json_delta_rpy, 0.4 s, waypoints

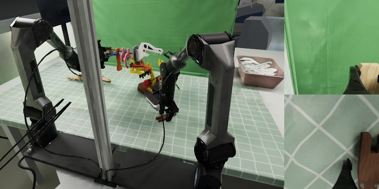R 251 -118 17, -1 0 -100, 71 71 -1, 52. L 458 241 210, 99 -16 -2, 4 7 100, 24. Camera -390 -207 531, 81 25 -54, 29 -96 0

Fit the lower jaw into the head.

{"right": {"position": {"x": -1.4, "y": -0.4, "z": -5.9}, "rotation": {"roll": 0.4, "pitch": -0.4, "yaw": -0.1}}, "left": {"position": {"x": 0.1, "y": 0.1, "z": 0.3}, "rotation": {"roll": 0.1, "pitch": 0.0, "yaw": 0.0}, "grip": 0.00}}
